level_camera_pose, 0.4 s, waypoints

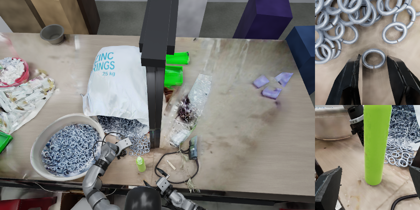R -26 1055 179, -73 17 66, 67 0 74, 79. L -185 1150 323, 32 93 17, 51 -2 -86, 28. Camera 1168, 1 88 48, 100 -1 0
R494764295427517566567500574079 L454788331532593517551498414028

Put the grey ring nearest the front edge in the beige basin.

R494764295427517566567500574080 L453779331533593518551498414015
